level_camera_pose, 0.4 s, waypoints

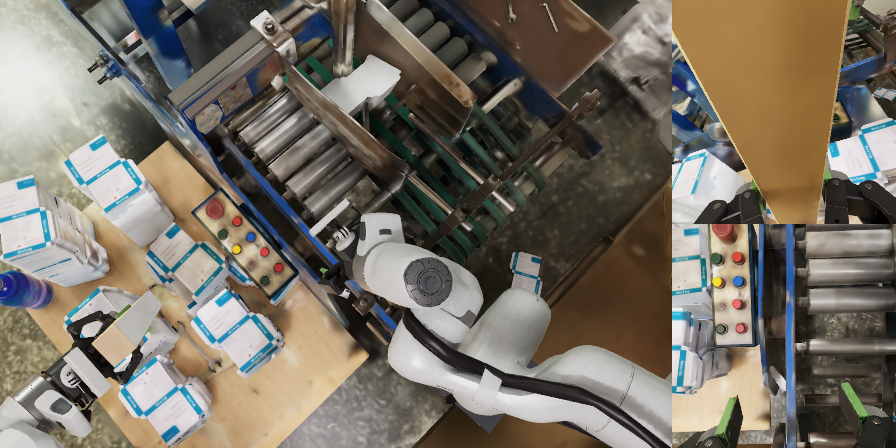R 8 1073 231, -35 89 30, 66 0 75, 88. L -360 1031 101, 56 40 72, 65 33 -69, 47. Camera 1468, 0 97 26, 100 0 0
R502768308465589530566500575088 L410758275556540572565533431047

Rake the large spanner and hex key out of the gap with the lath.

L410782276556540572565534431007
